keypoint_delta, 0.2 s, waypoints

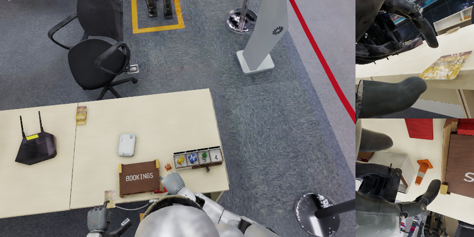R -66 1241 275, 2 100 3, -79 0 61, 60, tips -69 125 34, -20 212 74, -19 120 31, -40 123 35, -59 115 34. L -350 1282 181, -6 86 51, 11 52 -85, 44, tips 44 -117 93, 41 -165 121, 16 -111 61, -1 -116 67, -23 -112 66. Camera 1305, -1 89 46, 100 2 0

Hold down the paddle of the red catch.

R495498502501501503501501502 L500481499501501497499495507t500500500i500500500
